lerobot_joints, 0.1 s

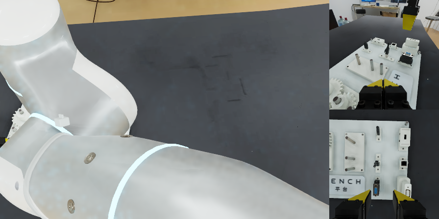R joints 74 -71 -28 95 3 36 63, 477 151 138, 3 1 -100, -18 -98 -2, 33. L joints 66 -14 -40 134 5 62 101, 503 306 85, 19 -73 -65, -97 -26 2, 0. Camera 158 -1 762, 53 -5 -85, -8 -100 0
{"right_j1.pos": 73.8, "right_j2.pos": -71.2, "right_j3.pos": -28.0, "right_j4.pos": 95.0, "right_j5.pos": 3.3, "right_j6.pos": 35.7, "right_j7.pos": 63.2, "right_grip.pos": 39, "left_j1.pos": 66.0, "left_j2.pos": -13.7, "left_j3.pos": -40.0, "left_j4.pos": 133.6, "left_j5.pos": 5.4, "left_j6.pos": 61.7, "left_j7.pos": 100.9, "left_grip.pos": 0}

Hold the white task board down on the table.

{"right_j1.pos": 73.6, "right_j2.pos": -72.2, "right_j3.pos": -27.5, "right_j4.pos": 93.6, "right_j5.pos": 3.5, "right_j6.pos": 34.6, "right_j7.pos": 64.1, "right_grip.pos": 38, "left_j1.pos": 66.1, "left_j2.pos": -13.7, "left_j3.pos": -39.8, "left_j4.pos": 133.4, "left_j5.pos": 5.9, "left_j6.pos": 61.5, "left_j7.pos": 101.5, "left_grip.pos": 0}
